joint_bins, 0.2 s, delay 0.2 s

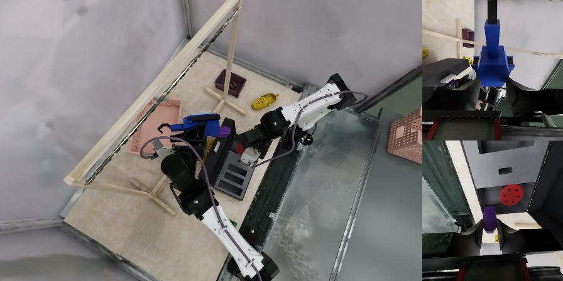R joints 51 82 65 -68 -7 -35, 143 -126 112, -3 15 -99, 100 -6 -4, 34. L joints -22 91 90 -21 41 -78, 342 12 361, 39 -88 -26, 14 -22 97, 62. Camera 206 209 1007, 14 -27 -95, -89 -46 0

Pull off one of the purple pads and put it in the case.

129 129 120 137 129 128 0 128 128 128 128 128 128 62
